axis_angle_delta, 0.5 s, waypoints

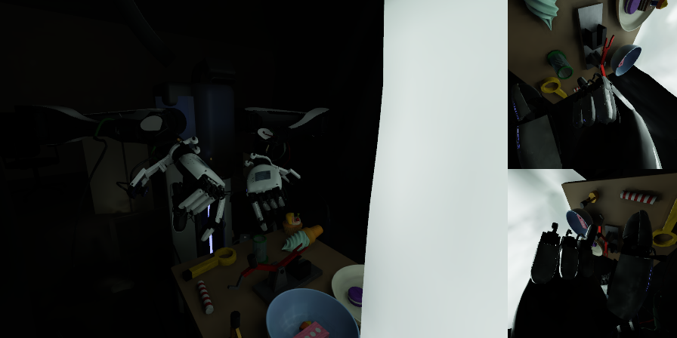R 392 -213 175, -1 25 -97, -94 -33 -8, 54, tips 48 111 64, 49 33 71, 27 74 -2, 39 71 -18, 48 69 -36. L 334 4 111, -15 -29 -95, 88 -47 0, 66, tips 30 -126 65, 35 -29 75, 25 -74 9, 40 -72 -4, 57 -69 -15. Camera 821 -345 411, -81 53 -25, 55 84 0

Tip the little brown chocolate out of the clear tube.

right position: -2.7 9.7 -0.4; rotation: -0.69 -0.50 0.52 32.4; gripper: 5.9; thumb: 0.0 0.0 0.0; index: 0.0 0.0 0.0; little: 0.0 0.0 0.0
left position: -2.8 12.7 -0.7; rotation: -0.63 0.09 -0.77 17.6; gripper: 8.3; thumb: -0.1 -0.6 -0.1; index: -0.1 0.4 0.0
